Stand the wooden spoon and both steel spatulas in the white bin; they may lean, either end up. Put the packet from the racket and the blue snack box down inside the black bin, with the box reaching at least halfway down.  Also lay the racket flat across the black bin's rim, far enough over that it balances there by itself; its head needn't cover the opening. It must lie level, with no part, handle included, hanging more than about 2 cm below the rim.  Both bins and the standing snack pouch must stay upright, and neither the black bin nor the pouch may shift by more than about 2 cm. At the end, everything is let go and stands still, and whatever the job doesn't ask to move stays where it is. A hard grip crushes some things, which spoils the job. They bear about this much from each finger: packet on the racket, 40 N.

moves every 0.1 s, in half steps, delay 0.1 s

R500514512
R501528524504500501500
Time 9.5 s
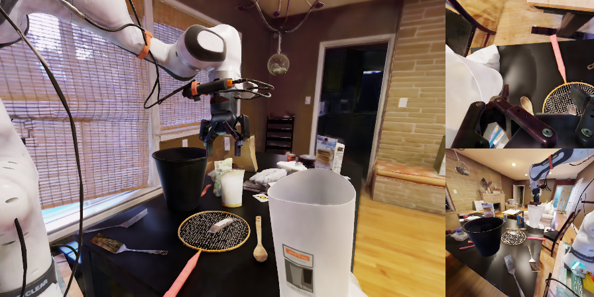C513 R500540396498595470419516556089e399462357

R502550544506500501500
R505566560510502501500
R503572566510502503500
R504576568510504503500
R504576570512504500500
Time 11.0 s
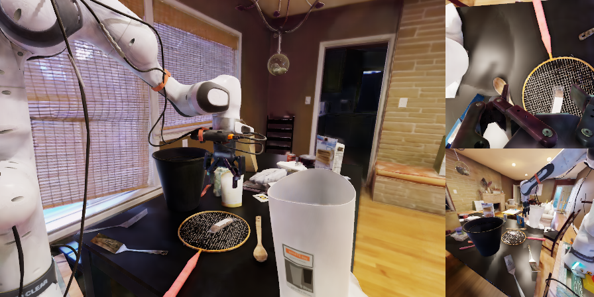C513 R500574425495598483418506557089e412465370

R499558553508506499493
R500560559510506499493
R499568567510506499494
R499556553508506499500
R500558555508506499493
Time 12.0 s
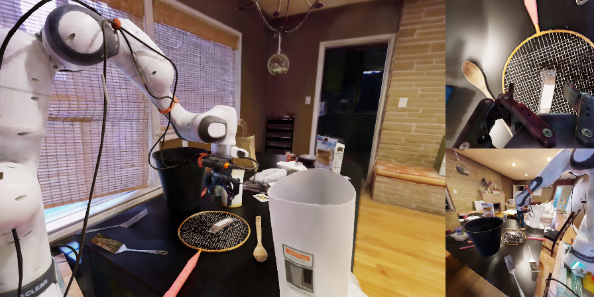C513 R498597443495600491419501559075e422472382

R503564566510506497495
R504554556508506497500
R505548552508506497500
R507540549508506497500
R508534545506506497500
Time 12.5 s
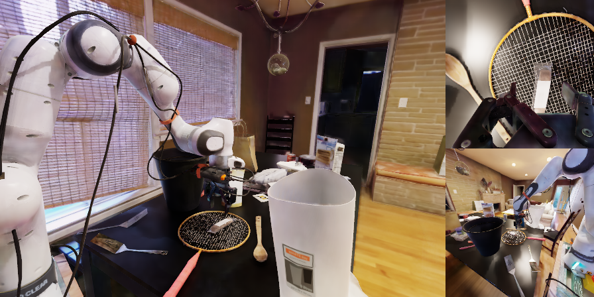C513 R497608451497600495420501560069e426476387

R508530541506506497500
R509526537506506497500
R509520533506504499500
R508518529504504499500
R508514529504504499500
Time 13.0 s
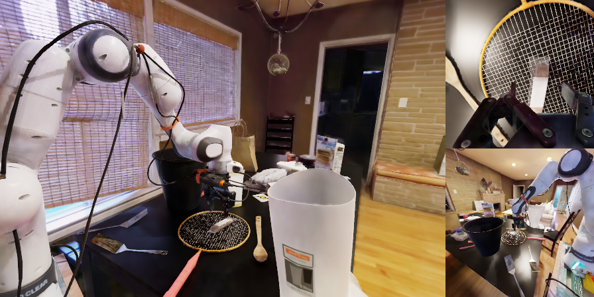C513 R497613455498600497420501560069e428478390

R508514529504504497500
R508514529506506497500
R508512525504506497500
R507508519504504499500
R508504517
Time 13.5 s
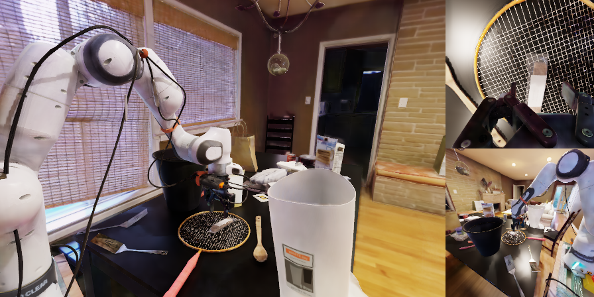C513 R496615457499600497420501561069e429480392

R508500515
R508498515
R508498515
R508500513
R505502509
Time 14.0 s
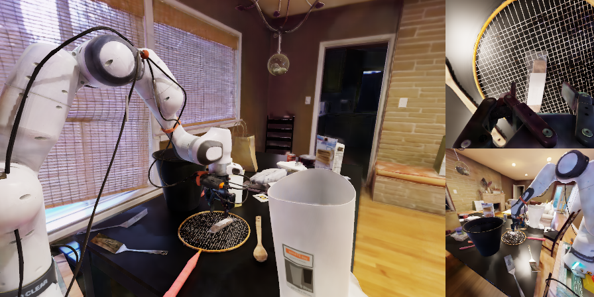C513 R497615459499600499421500561069e429480392

R503502504
hold
hold
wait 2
R498518500500506500500
R494536501502510498500
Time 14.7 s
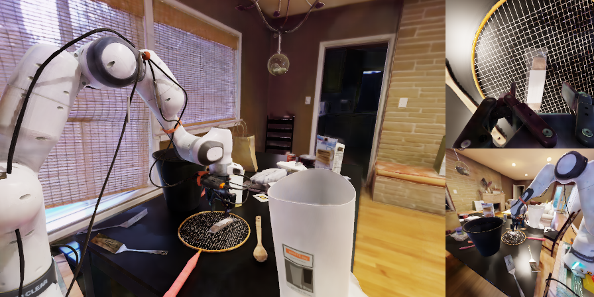C513 R498616460499600499422500562069e430481393

R492558501502512498500
R490574499500510498500
R488576498500508500500
R490570497
R493548497
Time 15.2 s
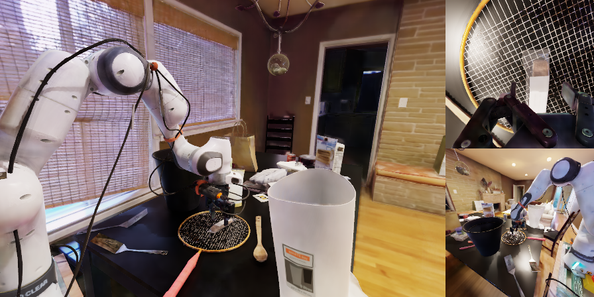C513 R497628460499600500426500567069e433485397

R496530499
R498512500
R500504500
hold
hold
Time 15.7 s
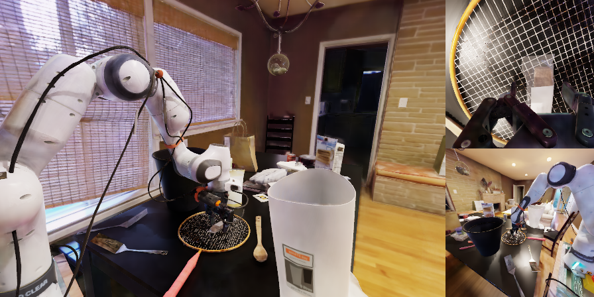C513 R497632460499600500426500568069e435488398

R498502500
hold
R498502500500498498460
R498500500500498498460
R500500498498498500460
R499500496498500500464
R501486494498500500473
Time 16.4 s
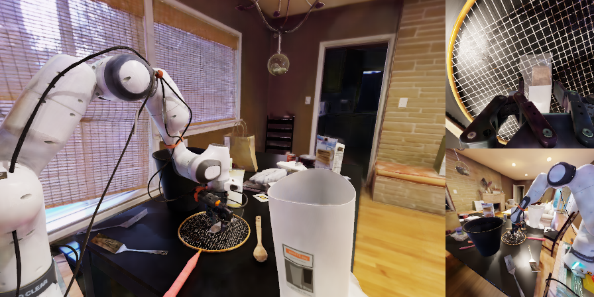C513 R496632461500600500426500567039e434488399

R501470494498500500483
R500434500498500500484
R497396505498498500484
R490362512496498501484
R486340514496496501490
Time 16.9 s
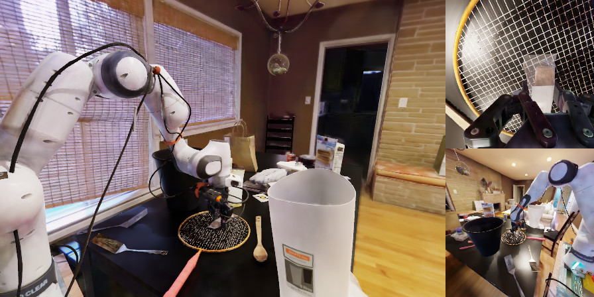C513 R497623463500600501426500567038e432485397

R485376506
R487422496
R492466485
R493492481494500501490
R495498479494500501490
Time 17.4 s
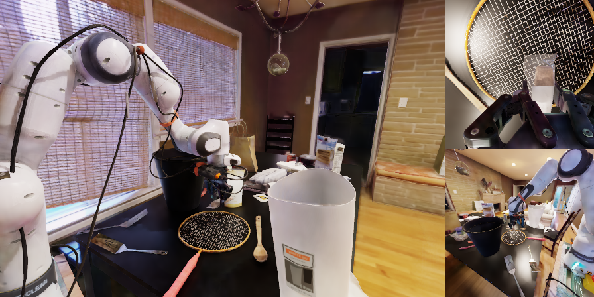C513 R496608466501600501425500566038e426479392

R495498480
R496496484
R496494488
R497494492
R497492494
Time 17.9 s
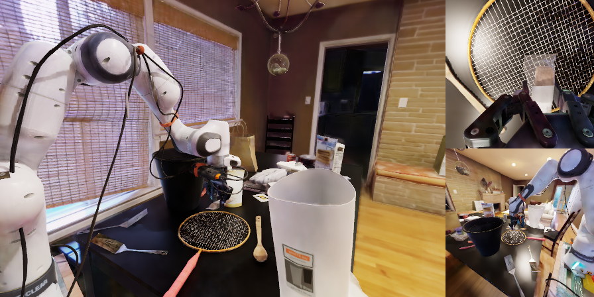C513 R496609464500600499425501566038e426479392

R497492496
R498494498
R498496498
hold
hold
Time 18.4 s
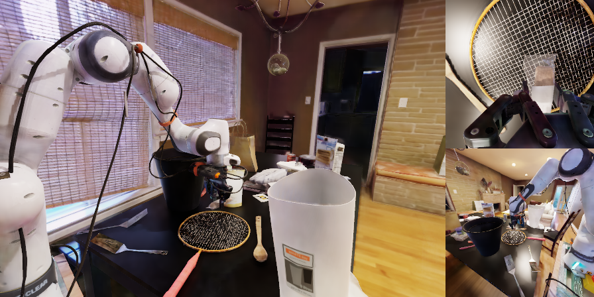C513 R496608463500600499425501566038e425478391

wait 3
R499472510
R496444517500498500490
R488400530500496498490
R482364543498494498490
R473346552497492496490
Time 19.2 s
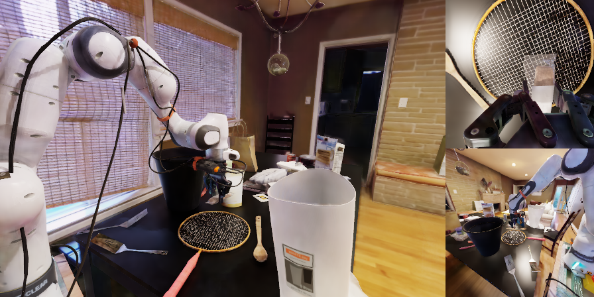C513 R494598465501600498424502565038e422475389

R465342555497492496490
R458350561498492498490
R450360564498492498490
R440376575498492498490
R431388585498490498490
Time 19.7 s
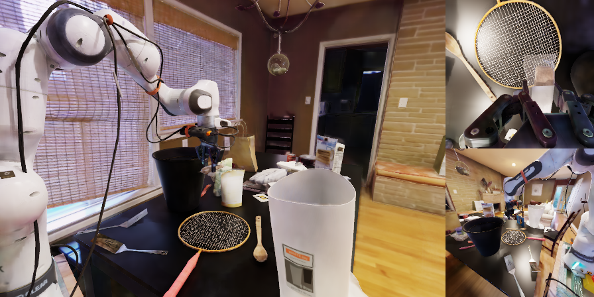C513 R485568475503600497421504561038e414470384

R430422587496490501490
R434450586496492503490
R439470583496492503490
R461488568496494503490
R464508572495494505490
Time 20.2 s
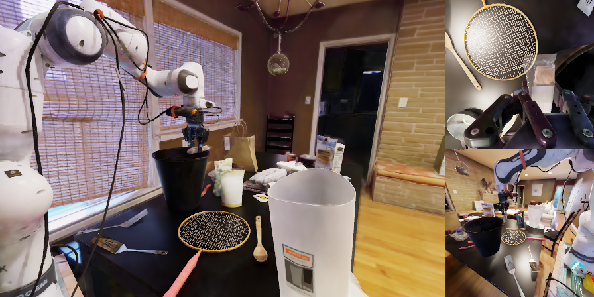C513 R470555487503600495418505557038e411470386

R460524576495494505490
R452534586493494505490
R458532577495494505490
R462546574493494505490
R465558570493496507490
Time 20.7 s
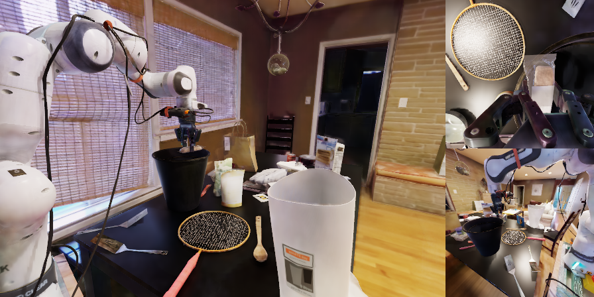C513 R460559496502600492416506554038e411473393

R465570570491496507490
R473562562493496505490
R474570558491496505490
R475578554491498505490
R475588552491498505490
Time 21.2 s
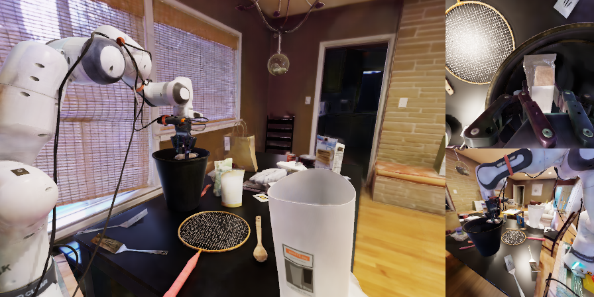C513 R454570503499599486415507552037e413479401

R480576547493498505490
R484582543491498505490
R486586540491498505490
R483596539491498505490
R485582536493498505490
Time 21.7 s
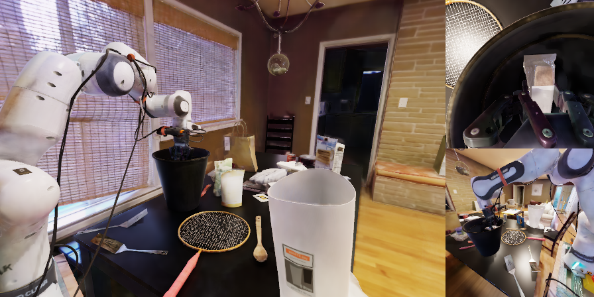C513 R450584506497598480414508551037e415486409

R485586535493498505490
R487590534492498503490
R486600532492498503490
R488586532494498503490
R488592532495500505490
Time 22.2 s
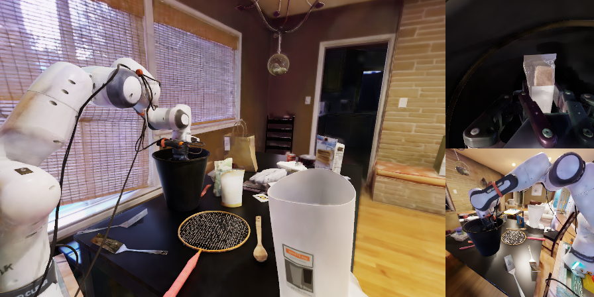C513 R447599506496596473414510550037e417494416

R490594532495500505490
R492594529495500505490
R494574529
R494568529
R496560529500500502490
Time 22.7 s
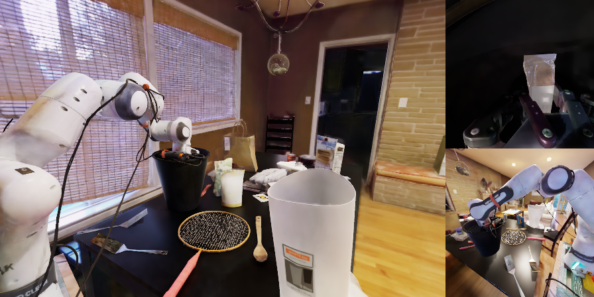C513 R446612507493595469414510550037e418501421

R496556527
R498548527
R498548527502500502490
R498546527
R497546525502500502490
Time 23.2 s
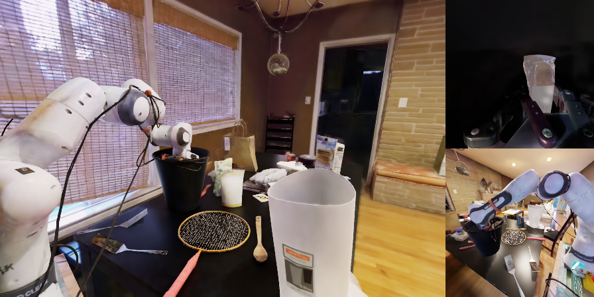C513 R445617507493594468414510550037e419505423

R497544525
R497544525503500504490
R499542524
R499540524
R499534524502500502520
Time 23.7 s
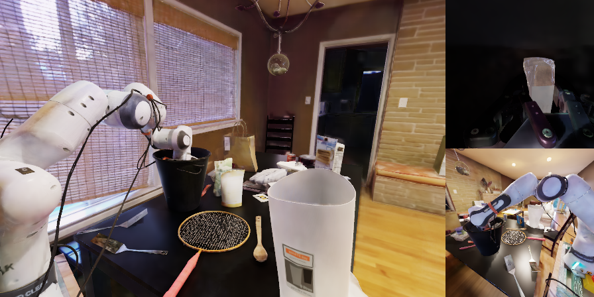C513 R445621507492594467414510550037e419508424

R499530524502500502520
R499526522502500502520
R497524521502500502512
R497522519
R497522519
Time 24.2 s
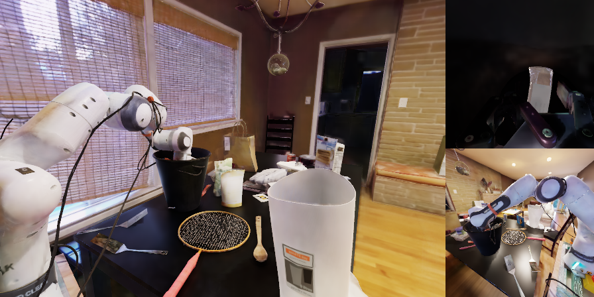C513 R445622508492594467414510550058e420510425

R496520517
R498514514
R499508510
R499502506
R498496502
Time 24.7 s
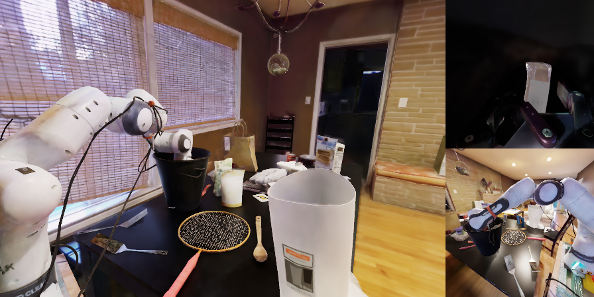C513 R445625510492594468414510550058e420512426

R498496498
R498496498
R497496496
R497496496
R497496496
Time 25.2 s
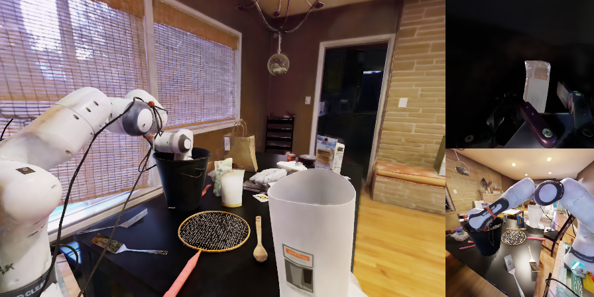C513 R445625511491594468414509551058e420513426

R499496496
R499496496
R499496496
R499496496
R499496496
R499496496
R499498496
R499498494
R499500494
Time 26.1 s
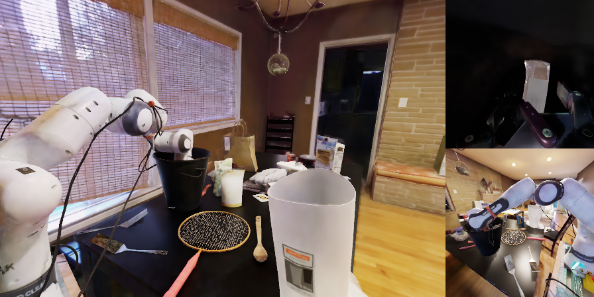C513 R445625511491594468414509550058e419512426

R497500494
R498482498502502500500
R498462502504504499500
R497422508508510499500
R497390510512514498500
R493362507512518498500
R490348497512520498500
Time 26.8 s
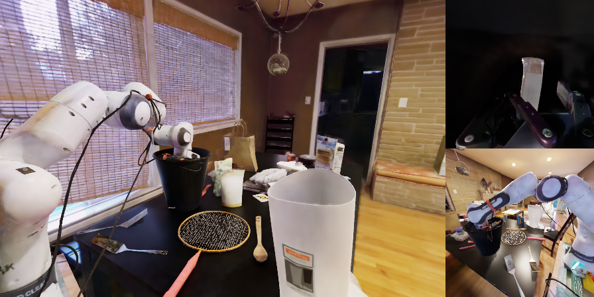C513 R445612514490596474416506553058e418505423

R484346486510522499500
R481348478508522499500
R476354471506522499500
R471358468506520499500
R464362461506520499500
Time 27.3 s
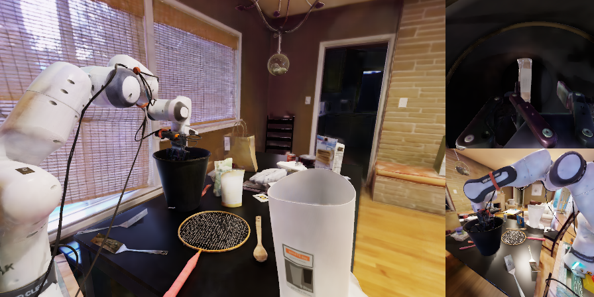C513 R442581513489598482421502562058e414489412

R457364456506522499500
R444372445506522501500
R434378437506524501500
R427416430506524499500
R423452426504524499500
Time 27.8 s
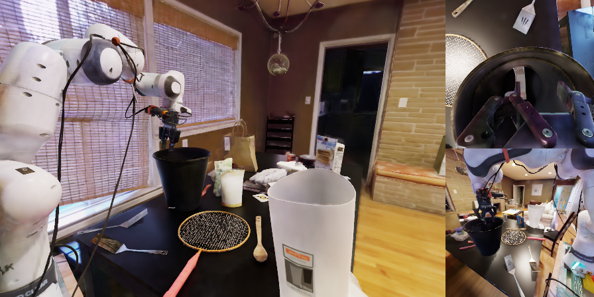C513 R433556505486598489428498570058e408476399

R421480426502524500500
R430520437504522499508
R438548444504522497508
R442566450504522497507
R459554465504518497500
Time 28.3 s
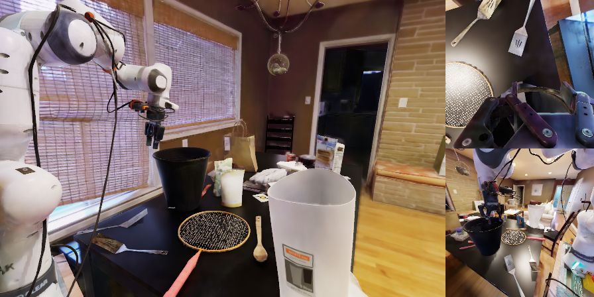C513 R419557492483598490436496577066e402467385

R467560470503518495500
R474564475503518495500
R472576474503518495500
R477558483504514497500
R480562485504514497509
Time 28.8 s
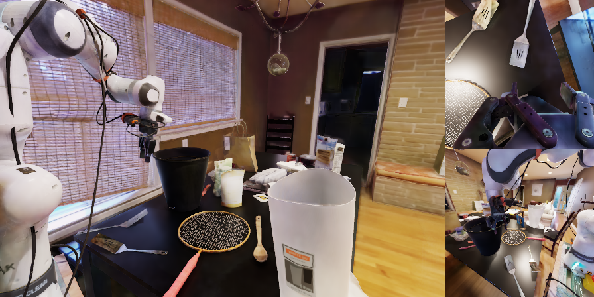C513 R414570485482598491442497581066e399465380

R484566488503516495509
R484578486503518495507
R487562492503514495500
R489566493504514497505
R493570497504514497505
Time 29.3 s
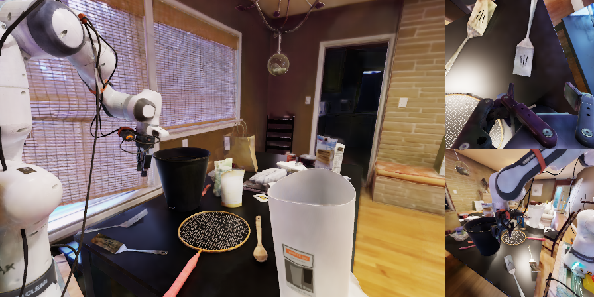C513 R412583480482598493447497585075e399465380

R495582497504516497505
R496568503504514497500
R503574506504514497500
R507580507504514497500
R511586508503516495500
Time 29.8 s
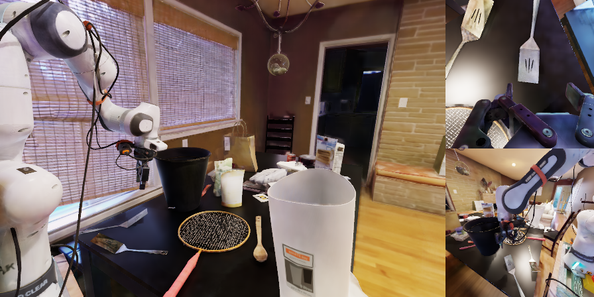C513 R412596477483598496453496588080e400466382

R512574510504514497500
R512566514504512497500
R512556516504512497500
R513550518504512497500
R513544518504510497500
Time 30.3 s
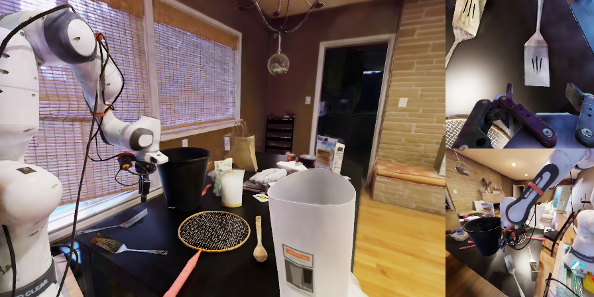C513 R415608474484599498458495591080e402468387

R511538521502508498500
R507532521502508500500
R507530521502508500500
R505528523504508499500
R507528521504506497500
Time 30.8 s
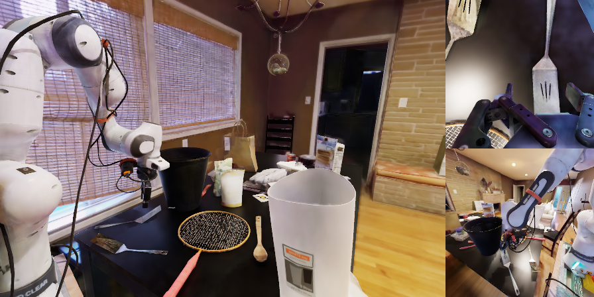C513 R416613474484599498460495592080e404470390

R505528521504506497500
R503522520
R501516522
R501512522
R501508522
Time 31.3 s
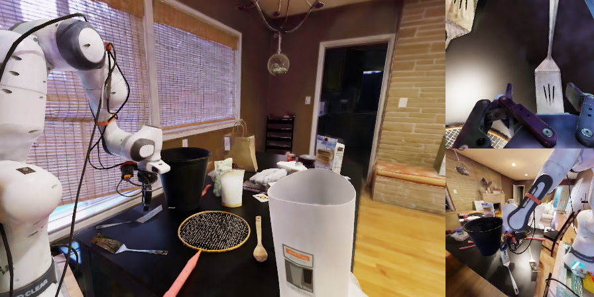C513 R417616474485599499461495592080e404470391

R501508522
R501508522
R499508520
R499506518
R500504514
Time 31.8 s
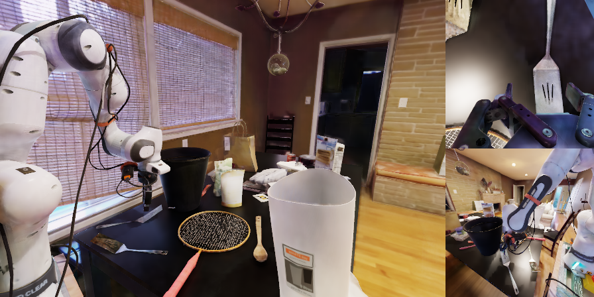C513 R417616475485599500463494593080e405471392

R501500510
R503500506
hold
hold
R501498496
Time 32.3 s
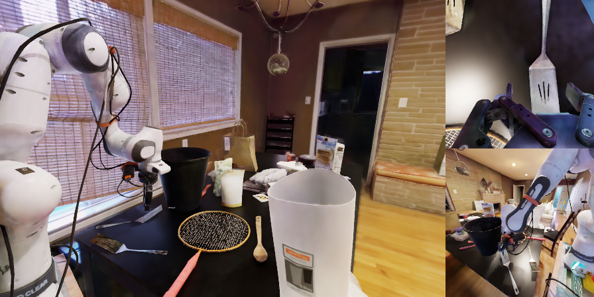C513 R417617477485599501463494593080e405472393

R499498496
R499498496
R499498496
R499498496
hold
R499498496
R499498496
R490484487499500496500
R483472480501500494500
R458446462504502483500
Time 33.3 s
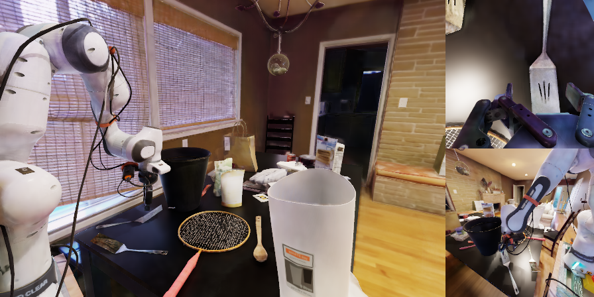C513 R417616477486599500463494593080e404471391

R437424442506502473500
R418424435509504464500
R410430434513504462500
R421446443516504467500
R422472450518502467486
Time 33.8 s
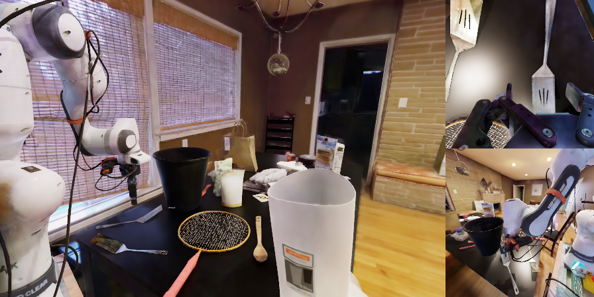C513 R404606469507600502463500593080e396465380

R423492456521502465486
R437502469518502473488
R432522477517500477475
R433536485516500482477
R432546491516498482479
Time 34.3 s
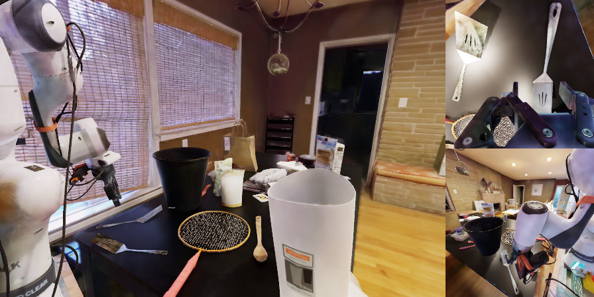C513 R393606464529595512464499593054e391464375

R442544492509500491489
R451548499503500493493
R463544509501500496500
R466542517
R468542517500500498500
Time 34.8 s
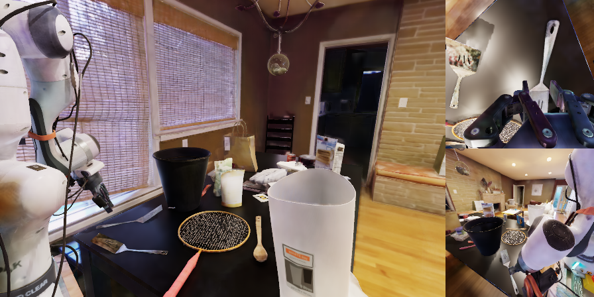C513 R385613464535592517464496593037e390465381

R470538514500500498500
R471534512
R473530510500498498500
R475526510
R477524507500498498500
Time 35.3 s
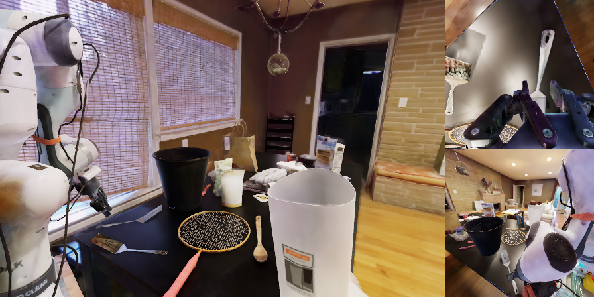C513 R383618465537591518464496593037e391468388

R477524507
R480520505
R482516505
R486512502
R488510502
